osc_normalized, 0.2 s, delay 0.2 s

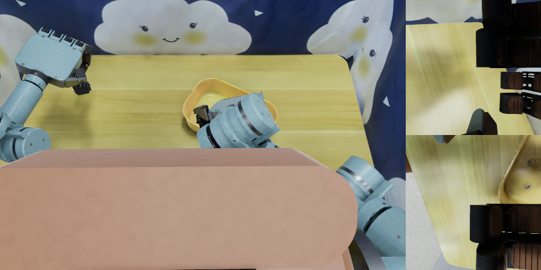R 352 -101 114, -64 -13 -76, -64 64 43, 142, tips -77 -43 123, -124 -202 94, -99 -215 89, -14 -82 62, 5 -92 52. L 508 273 167, 2 15 -99, 100 9 4, 20, tips -72 82 101, -70 109 105, -48 122 106, -12 82 60, 8 91 52. Camera 8 -14 846, 44 -2 -90, -1 -100 1

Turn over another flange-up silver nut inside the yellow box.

[-0.012, 0.001, -0.036, -0.009, 0.001, 0.024, -1.00, 0.000, 0.000, 0.000, 0.000, 0.000, 0.000, 0.000, 0.000, 0.000, 0.000, 0.000, 0.000, 0.000, 0.000, 0.000, -0.005, 0.002, -0.001, -0.001, 0.005, -0.002, 0.71, 0.000, 0.000, 0.000, 0.000, 0.000, 0.000, 0.000, 0.000, 0.000, 0.000, 0.000, 0.000, 0.000, 0.000, 0.000]
